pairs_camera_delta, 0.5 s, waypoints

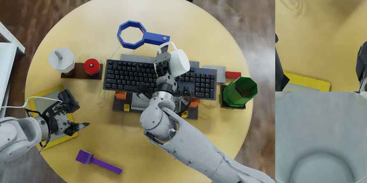R 120 -104 786, 23 -82 53, -61 -54 -58, 103. L -203 85 780, 57 -17 81, 59 77 -25, 70. Camera 918, 0 -31 -95

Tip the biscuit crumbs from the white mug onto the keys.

R: position x=+3 y=+0 z=+1 rotation rx=+0.0 ry=+0.4 rz=+0.2 grip=-40 | L: grip=+1
